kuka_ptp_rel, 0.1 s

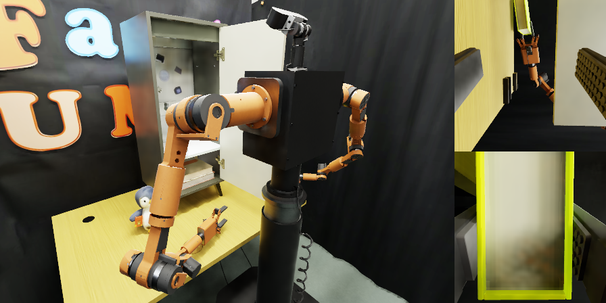R joints 104 -47 -126 -37 2 -55 -48, 453 -507 51, 89 44 -13, 12 6 99, 39. L joints -77 -66 149 -72 14 -45 -100, 280 58 84, 32 -95 -2, 0 -2 100, 67. Camera -426 632 739, 72 -60 -34, -64 -77 0

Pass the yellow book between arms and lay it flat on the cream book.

R: PTP_REL {A1 -0.80, A2 1.23, A3 -0.80, A4 0.53, A5 -0.43, A6 -4.76, A7 0.56}
R: GRIP(0.0)
L: GRIP(67.7)
